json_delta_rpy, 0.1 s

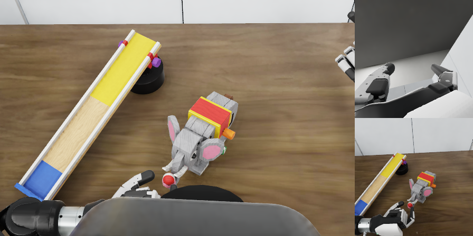R 524 -270 259, 20 60 78, 97 -3 -23, 70, tips -5 94 187, -5 183 182, -14 122 115, -33 124 111, -52 127 109. L 326 68 107, 83 -53 -19, -54 -84 0, 34, tips 10 115 181, 8 168 177, 17 123 114, 36 124 110, 55 127 108. Camera -5 -6 864, 52 5 -85, 0 -100 -6

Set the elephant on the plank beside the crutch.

{"right": {"grip": 0.72}, "left": {"position": {"x": -1.6, "y": 1.5, "z": 1.1}, "grip": 0.40}}
